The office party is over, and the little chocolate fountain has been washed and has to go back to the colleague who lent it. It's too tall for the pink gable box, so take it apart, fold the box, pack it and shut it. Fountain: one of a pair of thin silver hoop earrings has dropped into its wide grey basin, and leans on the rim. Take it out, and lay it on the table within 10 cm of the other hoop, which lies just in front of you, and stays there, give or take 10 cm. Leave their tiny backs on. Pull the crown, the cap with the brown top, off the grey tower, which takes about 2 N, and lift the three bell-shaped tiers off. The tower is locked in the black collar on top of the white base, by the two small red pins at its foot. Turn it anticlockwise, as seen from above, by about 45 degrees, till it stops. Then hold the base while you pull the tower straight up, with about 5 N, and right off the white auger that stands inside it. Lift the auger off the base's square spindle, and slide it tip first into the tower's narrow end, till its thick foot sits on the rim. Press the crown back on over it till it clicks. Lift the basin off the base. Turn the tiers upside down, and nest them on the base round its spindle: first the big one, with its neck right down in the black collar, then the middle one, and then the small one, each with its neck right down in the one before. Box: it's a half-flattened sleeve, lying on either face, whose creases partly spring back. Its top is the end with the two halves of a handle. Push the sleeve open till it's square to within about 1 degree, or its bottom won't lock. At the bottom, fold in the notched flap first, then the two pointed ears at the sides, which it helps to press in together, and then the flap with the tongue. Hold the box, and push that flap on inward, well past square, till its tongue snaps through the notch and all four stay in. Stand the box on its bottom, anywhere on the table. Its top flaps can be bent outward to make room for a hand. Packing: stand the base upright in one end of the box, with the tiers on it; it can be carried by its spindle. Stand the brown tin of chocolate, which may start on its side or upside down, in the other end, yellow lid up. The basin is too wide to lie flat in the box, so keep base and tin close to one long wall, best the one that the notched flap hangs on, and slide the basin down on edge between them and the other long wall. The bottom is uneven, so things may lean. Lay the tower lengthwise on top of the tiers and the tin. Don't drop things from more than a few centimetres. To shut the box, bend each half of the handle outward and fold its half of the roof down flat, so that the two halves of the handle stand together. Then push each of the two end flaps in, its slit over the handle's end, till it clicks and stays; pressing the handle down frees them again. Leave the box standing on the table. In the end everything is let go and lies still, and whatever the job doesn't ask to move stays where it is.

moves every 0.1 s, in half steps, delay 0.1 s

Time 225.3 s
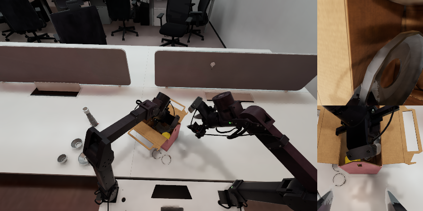C550 R537630340447574540561501579060 L512667371532586540448551431006

L495512496495500503495
L496504499498500501515
L496504499498500501515
L497504497499500502512
